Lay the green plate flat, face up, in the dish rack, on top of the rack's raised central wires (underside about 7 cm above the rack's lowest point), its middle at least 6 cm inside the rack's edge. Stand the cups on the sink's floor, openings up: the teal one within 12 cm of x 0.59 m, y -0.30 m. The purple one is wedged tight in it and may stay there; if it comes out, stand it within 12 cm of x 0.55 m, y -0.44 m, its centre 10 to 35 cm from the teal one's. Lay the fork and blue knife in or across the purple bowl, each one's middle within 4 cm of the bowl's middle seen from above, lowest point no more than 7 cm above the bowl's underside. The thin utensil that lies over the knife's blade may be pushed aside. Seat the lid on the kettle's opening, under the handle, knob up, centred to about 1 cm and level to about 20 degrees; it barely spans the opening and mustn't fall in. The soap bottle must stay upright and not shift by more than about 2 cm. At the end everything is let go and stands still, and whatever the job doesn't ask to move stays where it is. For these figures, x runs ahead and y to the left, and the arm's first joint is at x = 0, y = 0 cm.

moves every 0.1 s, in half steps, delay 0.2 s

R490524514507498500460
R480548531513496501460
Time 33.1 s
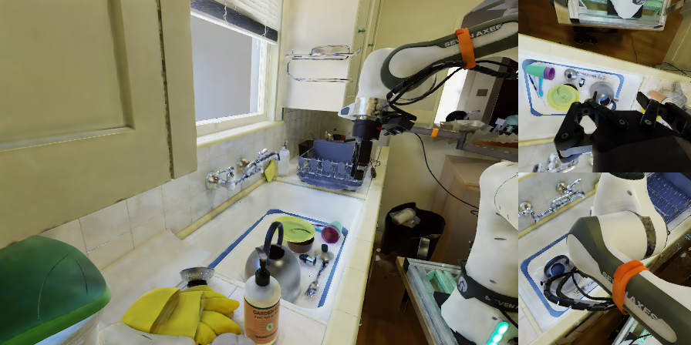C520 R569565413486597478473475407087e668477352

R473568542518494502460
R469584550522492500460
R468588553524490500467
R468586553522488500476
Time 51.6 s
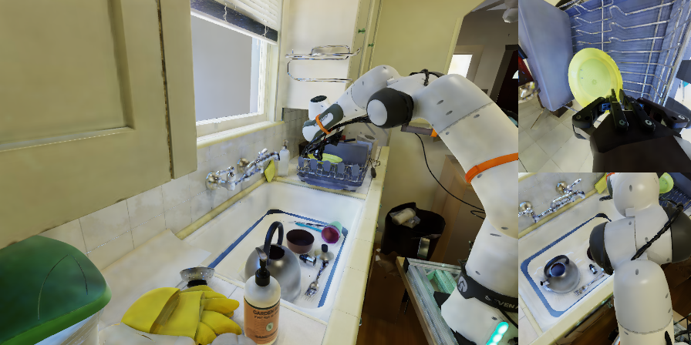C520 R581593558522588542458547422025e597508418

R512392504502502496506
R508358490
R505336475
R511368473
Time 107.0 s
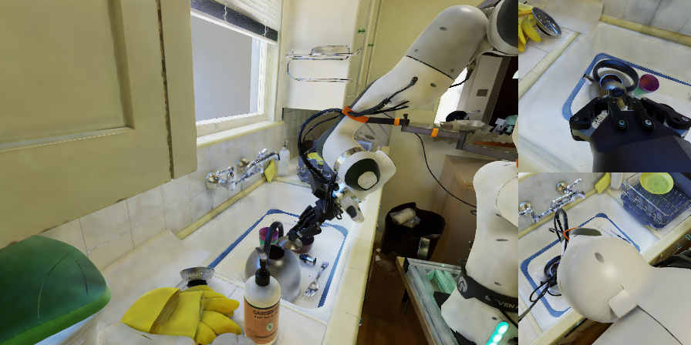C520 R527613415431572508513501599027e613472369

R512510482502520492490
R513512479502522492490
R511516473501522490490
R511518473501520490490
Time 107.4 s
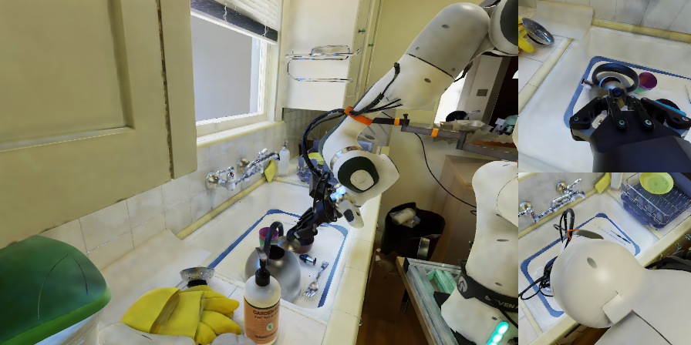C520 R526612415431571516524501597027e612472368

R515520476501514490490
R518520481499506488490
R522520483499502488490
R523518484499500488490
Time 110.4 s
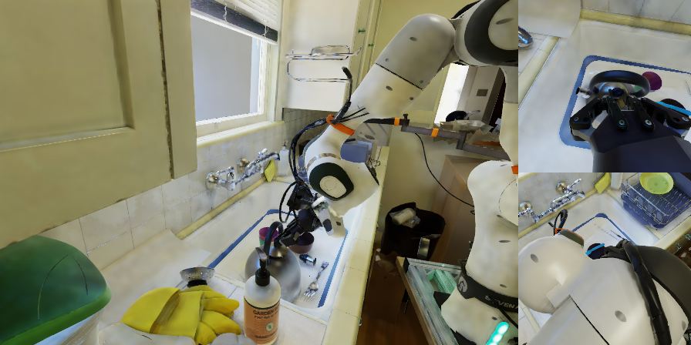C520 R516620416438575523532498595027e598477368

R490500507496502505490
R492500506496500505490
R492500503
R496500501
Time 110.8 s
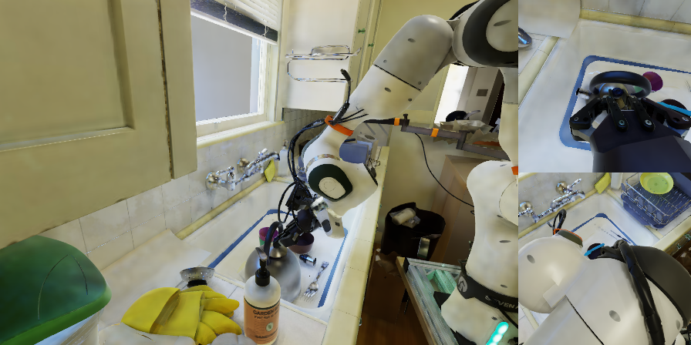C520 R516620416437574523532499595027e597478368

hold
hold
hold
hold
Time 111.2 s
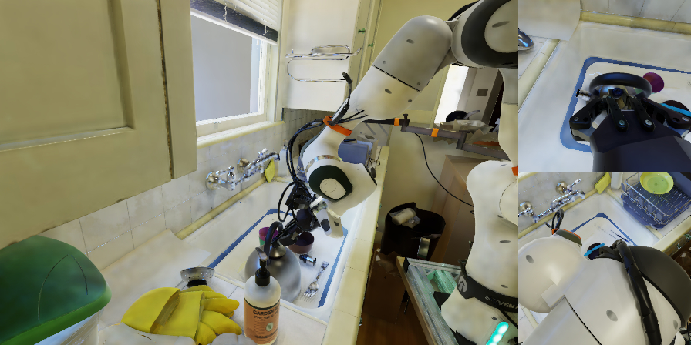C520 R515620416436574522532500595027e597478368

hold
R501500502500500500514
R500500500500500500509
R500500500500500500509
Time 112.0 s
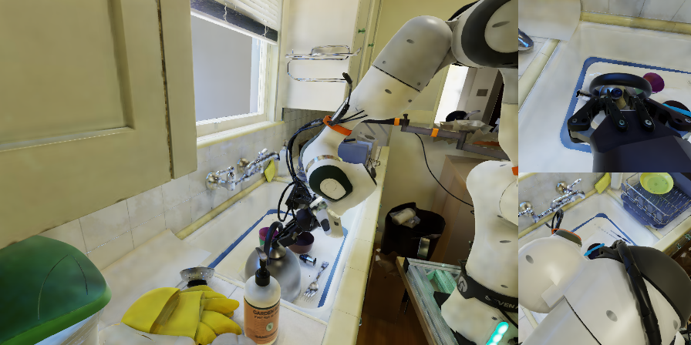C520 R516620416436574521532500595036e598477368

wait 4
R526490492
R551480483
R576470478501496497500
R593460474502490496500
R583466483503474491500
R566476494506462487500
R548490504505458482500
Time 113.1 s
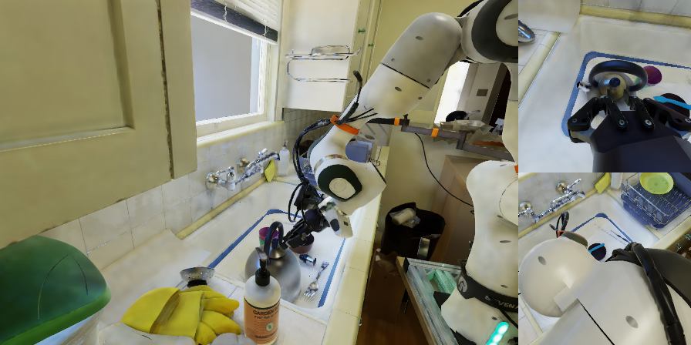C520 R525619414438577517525499597036e603475368

R537502512504458478500
R532512515503456476500
R530516516505456475500
R528522517505456475500
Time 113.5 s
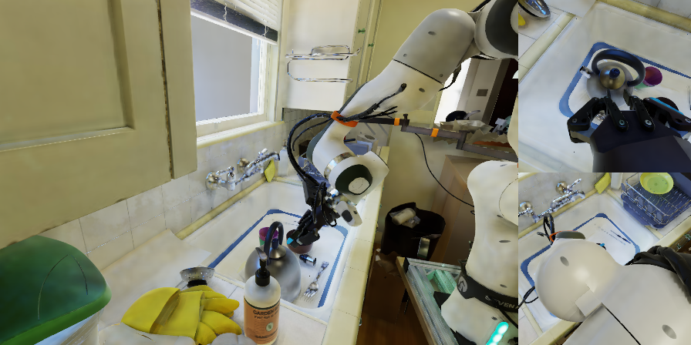C520 R530619417444583505501495600036e606474368

R527526515503456476500
R527532515502456477500
R528532517502456477500
R529534522502456477500
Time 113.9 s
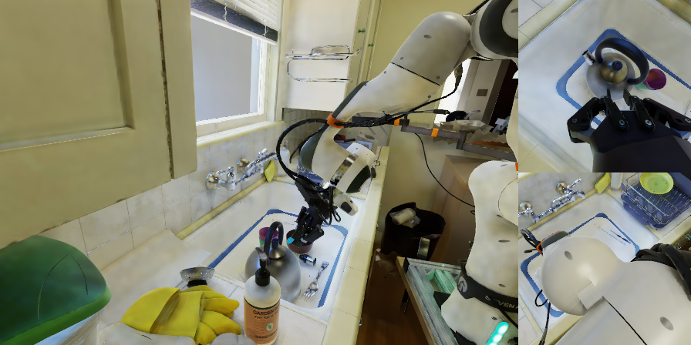C520 R532621418453588496479494598036e605474370

R528534524502456477500
R528538527500456476500
R528540527500454476500
R532544527500454476500
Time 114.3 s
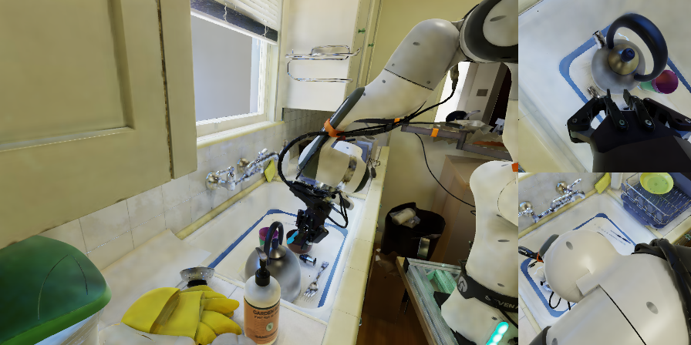C520 R537626420467594487456497590036e602476372

R534548525500456476500
R537552526500456476500
R538556525499454474500
R539554522500456476500
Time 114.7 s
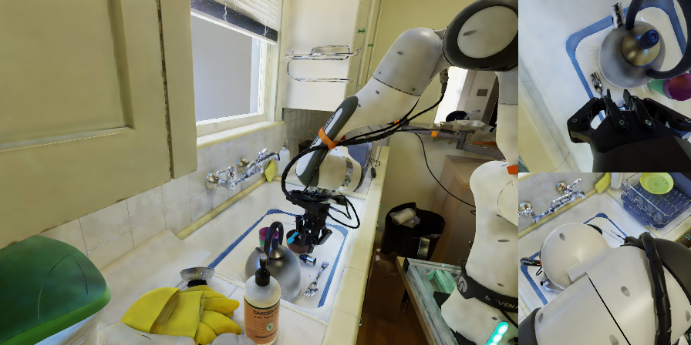C520 R543632422483597482437504577036e596479374

R535552520500458478500
R529544519501462483500
R517530515499472488500
R512522514499476491500
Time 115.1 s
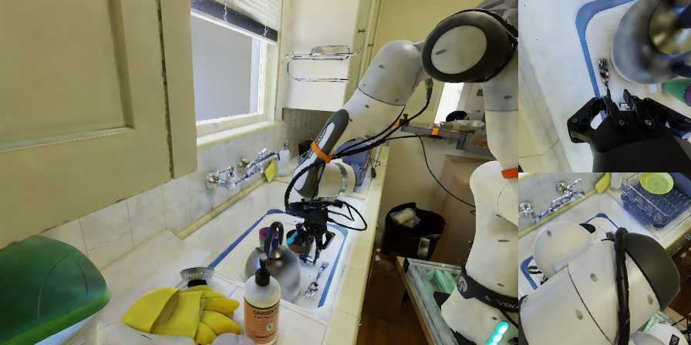C520 R549640424500598480425513564036e589483375

R509518511498478494500
R509516511498480494500
R508514509498480494500
R508514509498480494500
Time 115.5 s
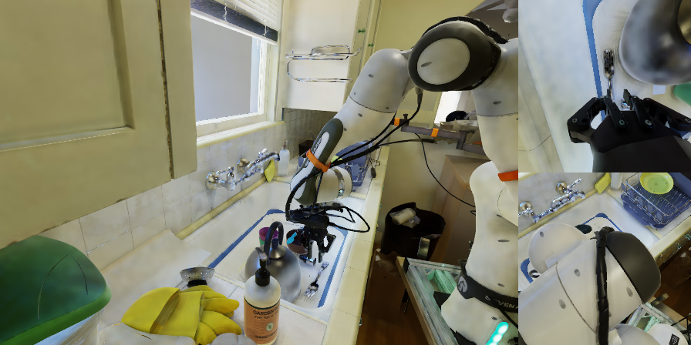C520 R552643425506598480420517558036e585486376

R508514509499480496500
R508514509499482496500
R506510508498484497500
R500504507499488498500
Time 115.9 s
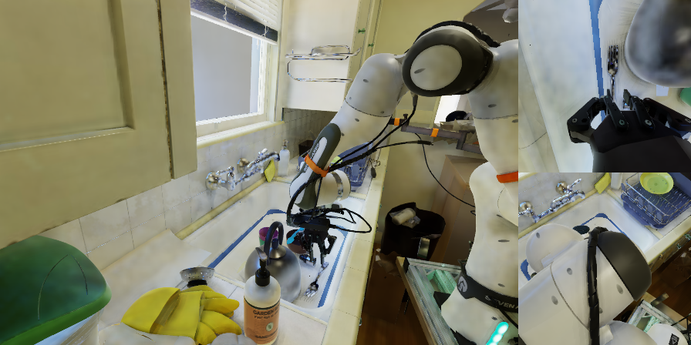C520 R554645425511597480417520553036e583488376

R497500507498490501500
R494498506498492501500
R496496505498492501500
R496496505498492501500
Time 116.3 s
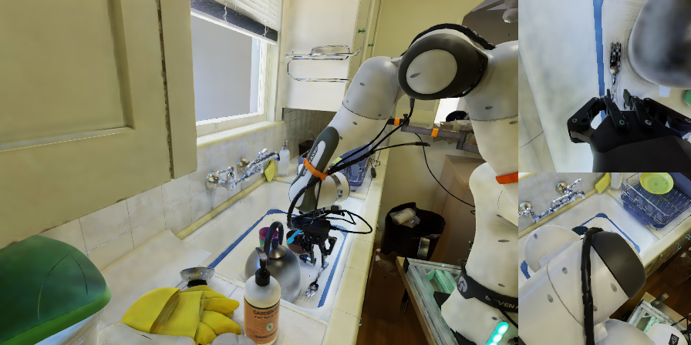C520 R555646425513597481417521551036e582489376

R496498505498494501500
R497498502
hold
hold
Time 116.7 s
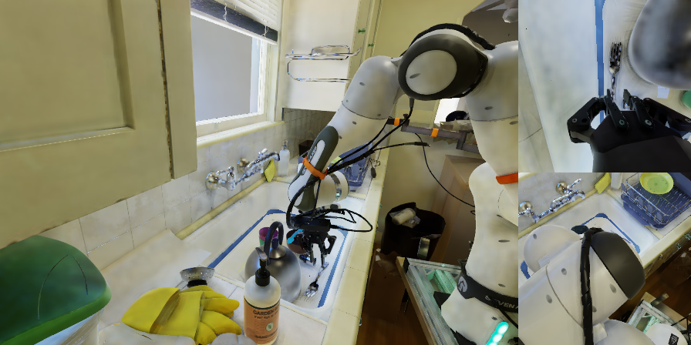C520 R554646426513597480415521548036e582489376

hold
hold
R504520499501502502492
R507536500501502502492
R510544501501502502494
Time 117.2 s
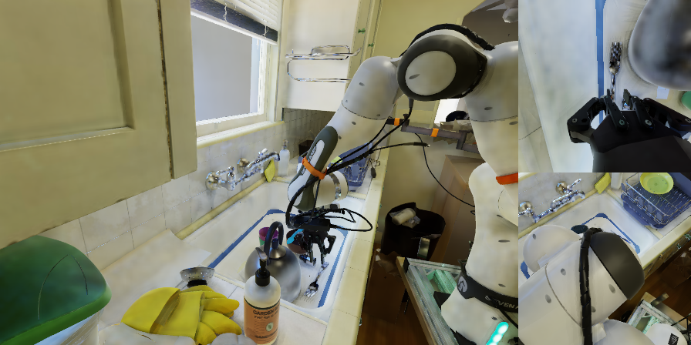C520 R554646426513597480415521548034e581490376

R506548501
R500546500
R496540501
R494534502
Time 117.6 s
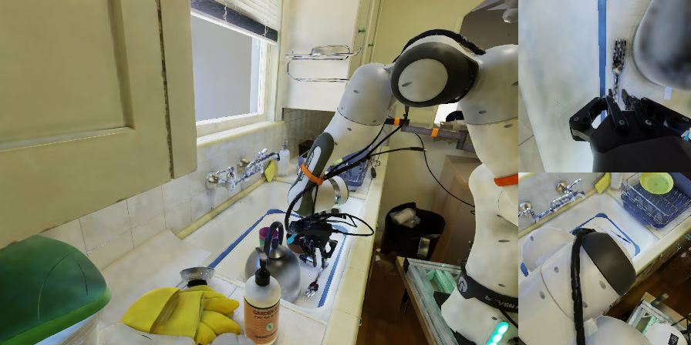C520 R557651425515597480415523547027e578493376

R495528503
R493522504502502506500
R493520504502502506500
R494522502502504506500
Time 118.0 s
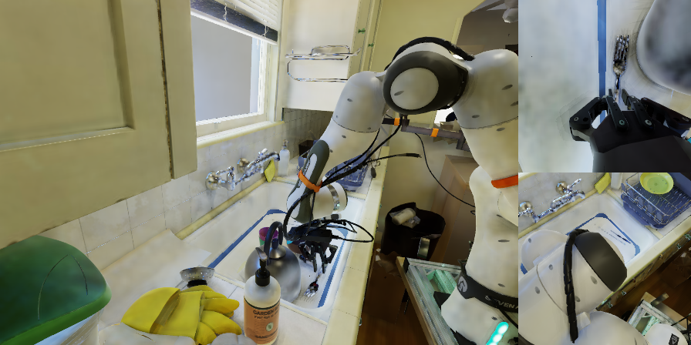C520 R557655425515597480415523547027e575496377

R493520500502504506500
R494516502502504506500
R492512503502502506500
R491508504502502506500
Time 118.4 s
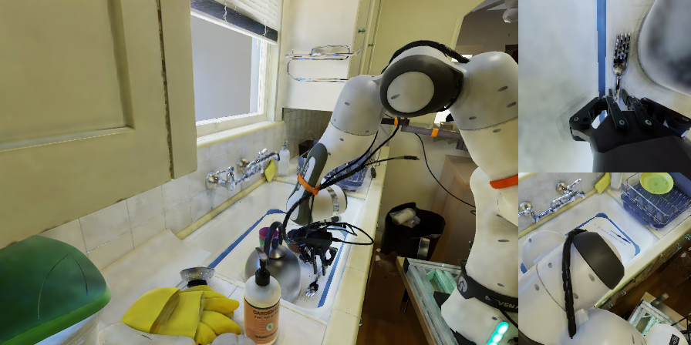C520 R557657424515597480415523547027e575497378

R491506504502504506500
R492506503502504506500
R495504503
hold
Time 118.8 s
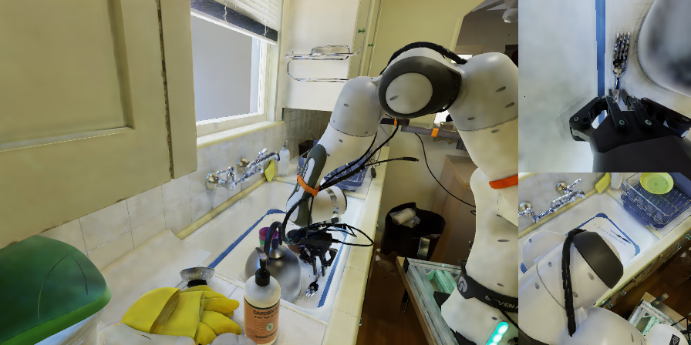C520 R556658425514597480415522548027e575497379

hold
hold
R498498497
R499498496
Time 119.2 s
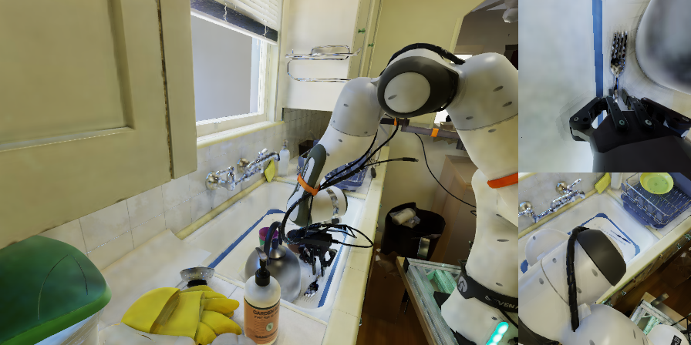C520 R556658425512597480415521548027e575497380

hold
hold
hold
R502498499500500500473
R502498499500500500473
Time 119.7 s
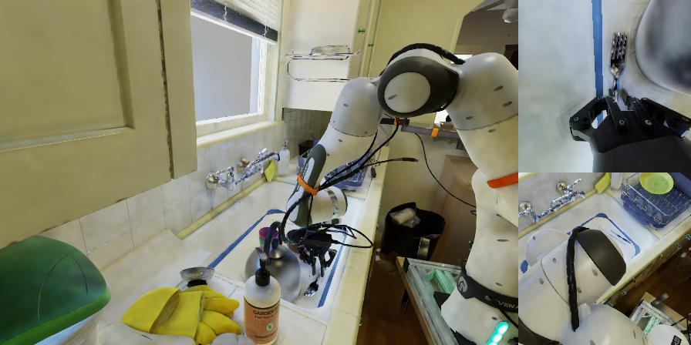C520 R556658425512597480415521548027e575497380

R502498499500500500476
R502498499500500500485
R502498499500500500491
R502498499500500500491
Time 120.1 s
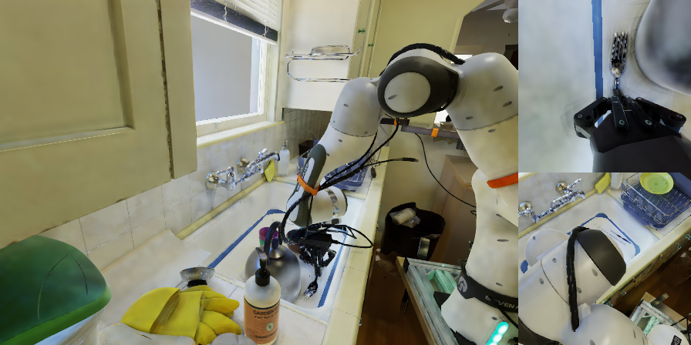C520 R556658425512597480415521548009e575497380

R502498499500500500491
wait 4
R499480503
R497462507
R495430521
R493406526
R491388530
